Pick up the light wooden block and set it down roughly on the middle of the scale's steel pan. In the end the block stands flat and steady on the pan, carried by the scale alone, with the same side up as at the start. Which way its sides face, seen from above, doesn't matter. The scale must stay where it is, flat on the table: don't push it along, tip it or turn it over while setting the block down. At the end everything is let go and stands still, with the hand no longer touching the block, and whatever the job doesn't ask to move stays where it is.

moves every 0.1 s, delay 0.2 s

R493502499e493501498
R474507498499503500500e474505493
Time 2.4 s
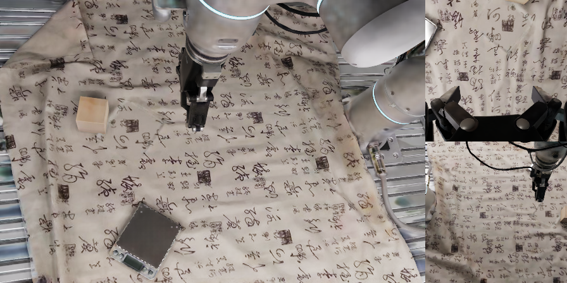C565 R522661333499600501517501401095e627511355

R450516499499506499500e449513487
R429528503499508499500e427523483
R419540508499509499500e417534482
R419549513500510499500e416543485
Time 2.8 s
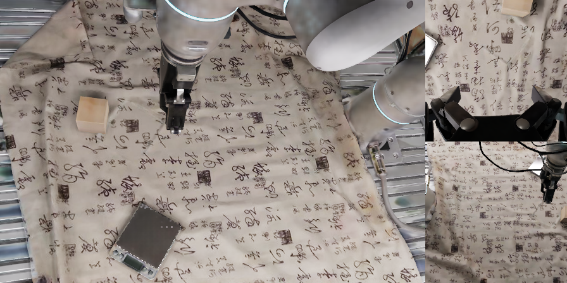C565 R510665331499600500512500401095e616514352

R425553517501509500500e423547488
R440548517500507500500e439543492
R463534513500505499500e461531496
R482515508e482515499
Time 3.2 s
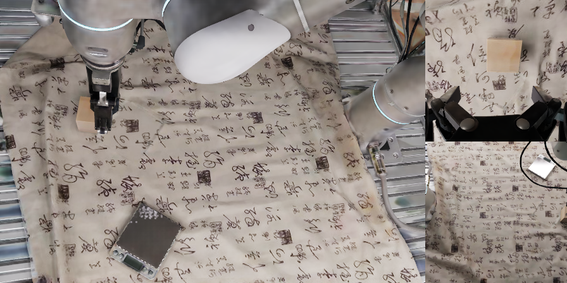C565 R482682335500600500501500400095e588528347

R493503502
R497499499
hold
hold
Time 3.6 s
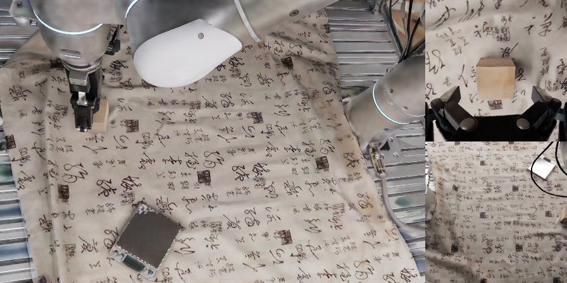C565 R475688338500600500497500400095e580534346

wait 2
R500506500
R501512501
R502516502
R503514502
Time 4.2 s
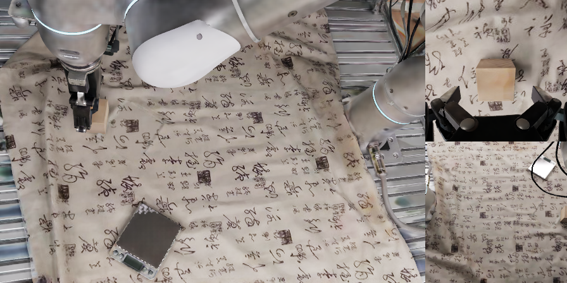C565 R474689338500600500497500400095e579535345

R503514501
R501515501
R502517501
R503513502
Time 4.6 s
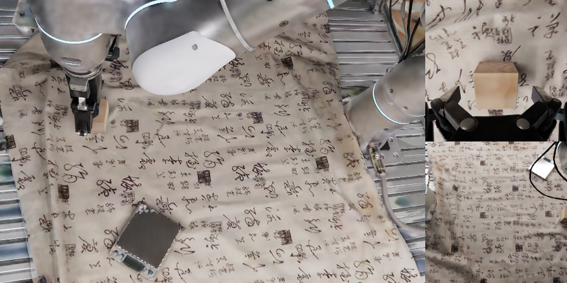C565 R474694338500600500497500400095e577537345

R503509502500500500495
R501507501500500500495
R501507501500500500490
R501506501500500500495
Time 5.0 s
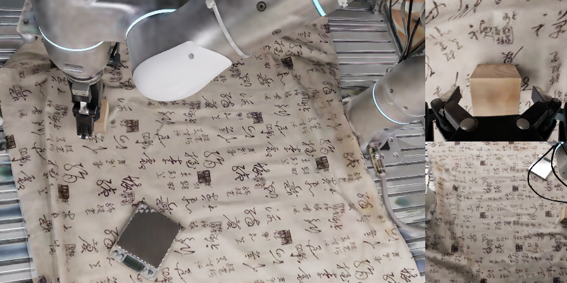C565 R475698338500600500497500400092e575539345

R500504501500500500492
R501503501
R500502501500500500495
hold
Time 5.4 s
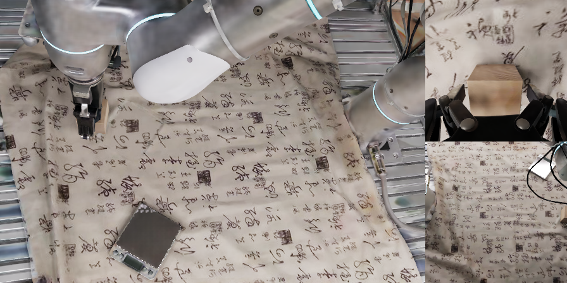C565 R475700338500600500497500400083e575539344

hold
hold
R500501501500500500460
R500501501500500500460
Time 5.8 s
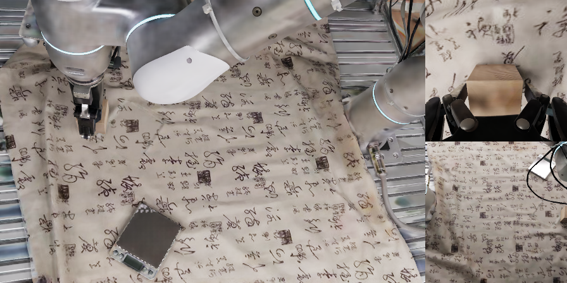C565 R475700338500600500497500400080e574540344

R500500500500500500460
R500500500500500500460
R500498500500500500460
R501498500500500500460
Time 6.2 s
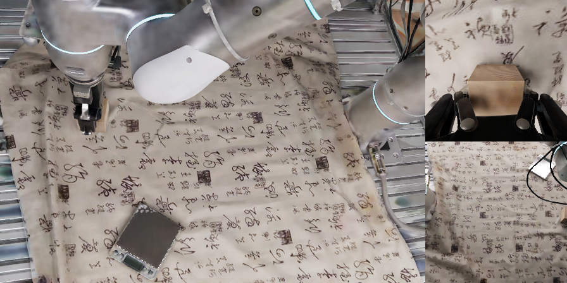C565 R475700338500600500497500400061e575540344

R500498500
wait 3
R500492500
R500487500
R499483499
R498482499
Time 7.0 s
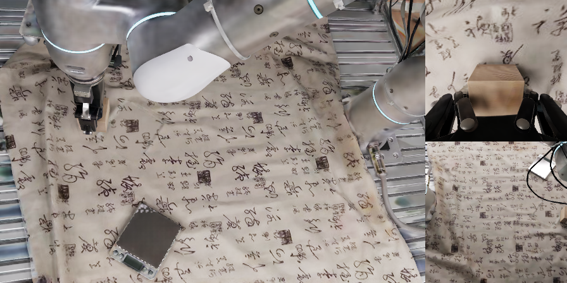C565 R476699339501600500497500400061e575539345

R498482499
R497482499
R498482499
R497482499
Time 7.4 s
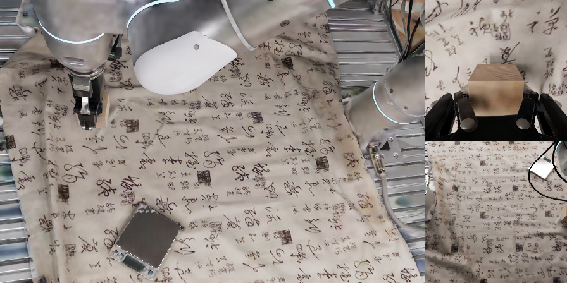C565 R476693339501600500497500400061e578536345

R497488499
R497494499
R499498500
hold
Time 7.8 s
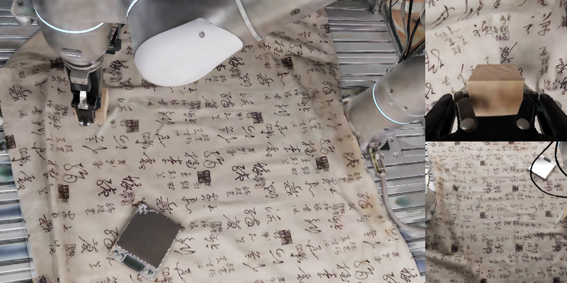C565 R475688339500600500497500400061e580534345

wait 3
R505500483e503498493
R519501441e510494479
R541503391e519490462
R567505357500496499490e528487452
R553505401500494499490e521491468
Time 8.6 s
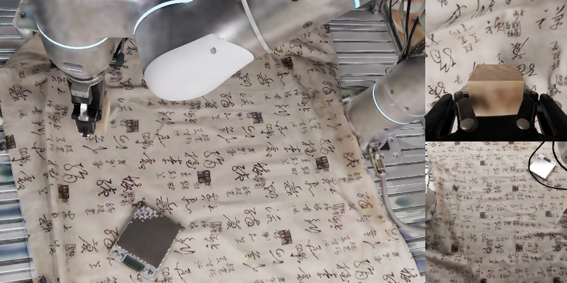C565 R478687327500600500493500400061e582533342

R560505413500493499490e523491472
R561504426e525491473
R560504432501496499490e523492477
R535503464501496499490e512496488
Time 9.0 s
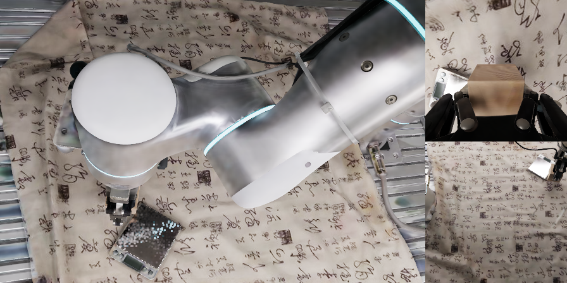C565 R499688287500600500494500400061e591529329

R509502495
R499501505
R499501503
hold
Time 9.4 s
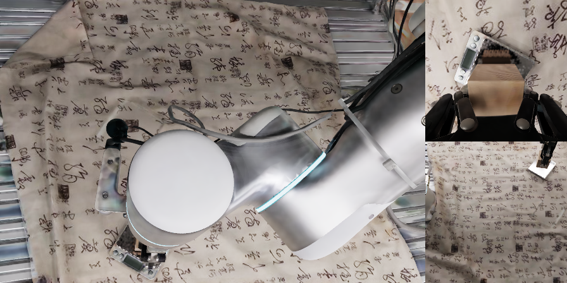C565 R511689273501600500498500400061e595527324

hold
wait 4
R500506500
R500512500
R502513501
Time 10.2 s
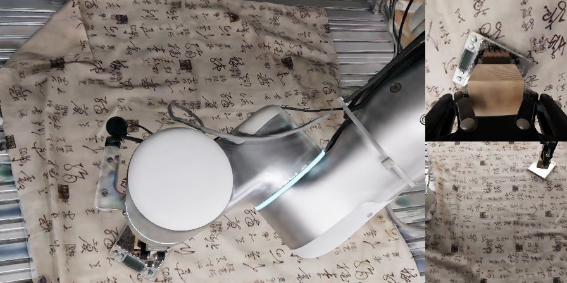C565 R511689274500600500497500400061e595528324

R503511502
R501508500
R501505500
R501504500
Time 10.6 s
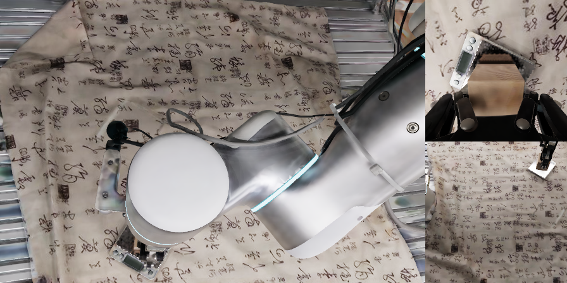C565 R511693274500600501497501400061e594529322

R500503500
R500502500
R500501500500500500534
R500500500500500500534
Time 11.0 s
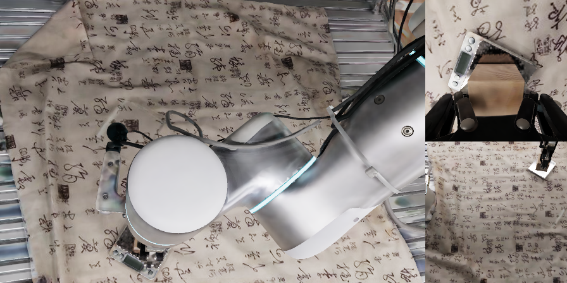C565 R511695274500600501497501400061e593530322

R500500500500500500534
R501500500500500500525
R501494500500500500511
R501488500
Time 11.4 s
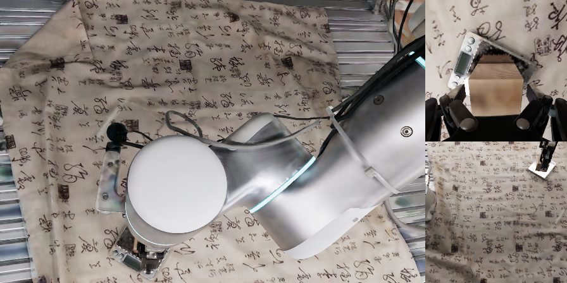C565 R511695274500600501497501400089e593529322

R499483499
R499482498
R498482497
R498482497
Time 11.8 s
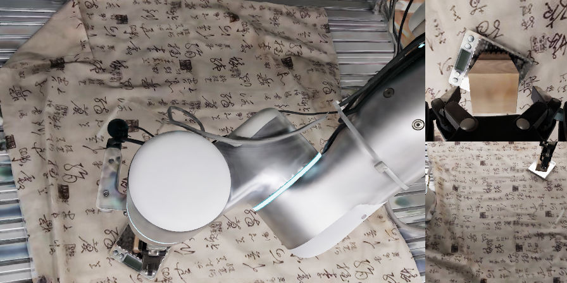C565 R512691274501600501497501400094e595528323

R498482497
R499482498
R499487498
R502488499
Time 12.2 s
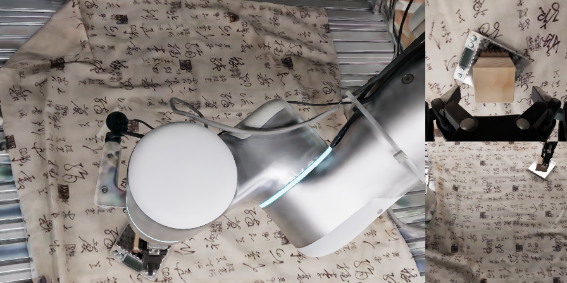C565 R511685274501600501497501400094e597526325

R506488501
R508486502
R509486503
R510486504
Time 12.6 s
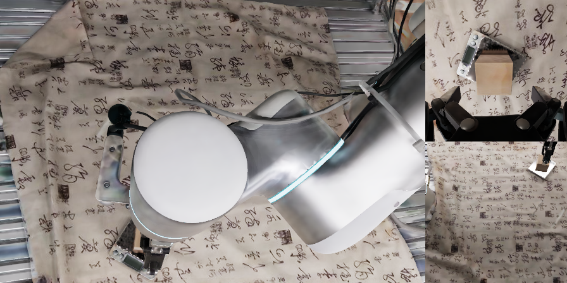C565 R512681275500600501497501400094e600524327

R508488503
R508492504
R508494505
R508496506
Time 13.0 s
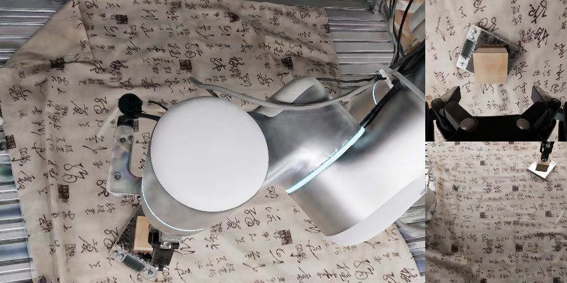C565 R515676276500600501497501400094e604521330

R507496505
R507496504
R507496504
R506497503
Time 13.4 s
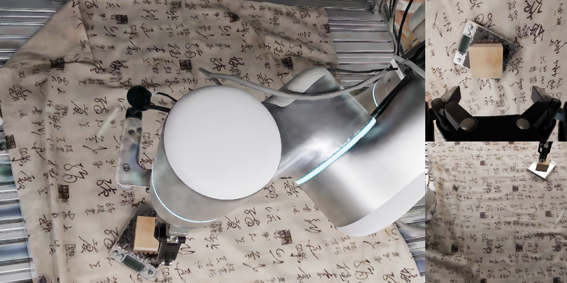C565 R517674278500600501497501400094e606519332

R506497503
R505497503
R505497503
R504498503
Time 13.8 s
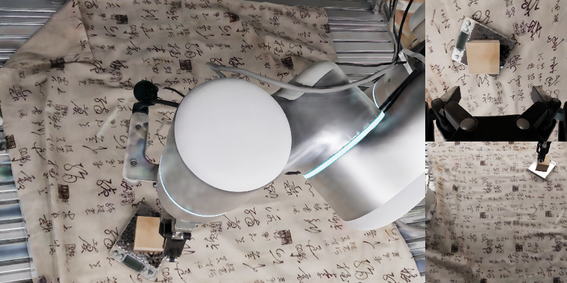C565 R519673279500600501497501400094e608518334

R504499502
R504499502
R504498501
R504498501
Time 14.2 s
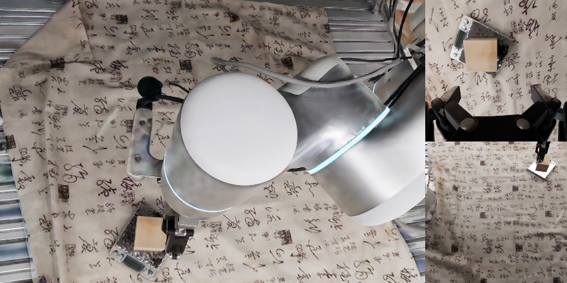C565 R520673280500600501497501400094e609518335

R504498501
R504499502
R503498502
R503498502
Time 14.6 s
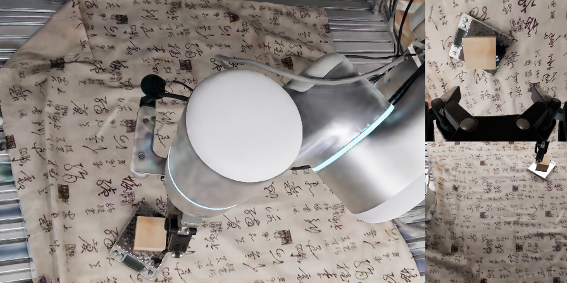C565 R521672281500600501497501400094e610517335

R503498501
R504499501
R504499502
R504499502
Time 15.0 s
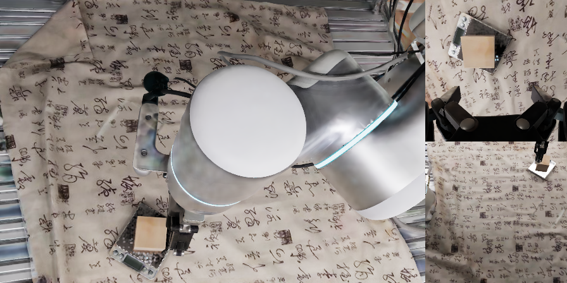C565 R521672282500600501497501400094e611517336

R502499501
hold
hold
hold
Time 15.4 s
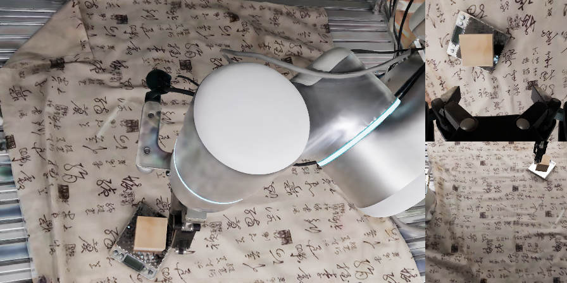C565 R522671282500600501497501400094e611516336

hold
hold
hold
hold
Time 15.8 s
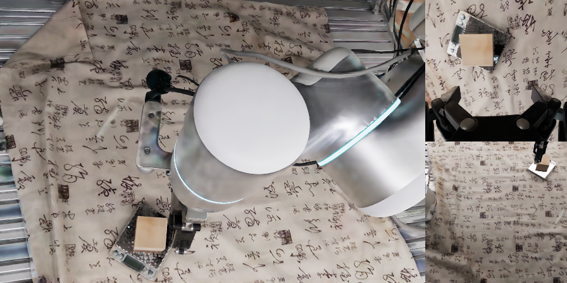C565 R522671282500600501497501400094e611516337

hold
hold
hold
hold
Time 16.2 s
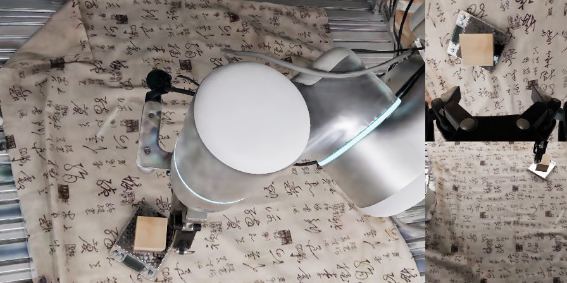C565 R522671282500600501497501400094e611516337

hold
hold
hold
hold
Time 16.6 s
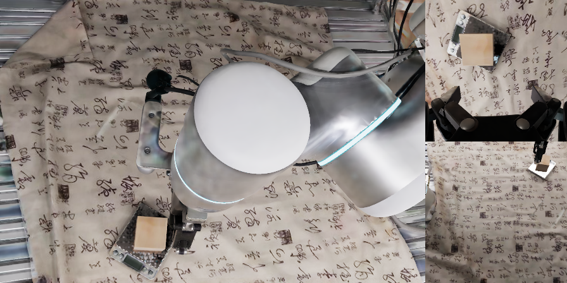C565 R522671282500600501497501400094e611516337

done
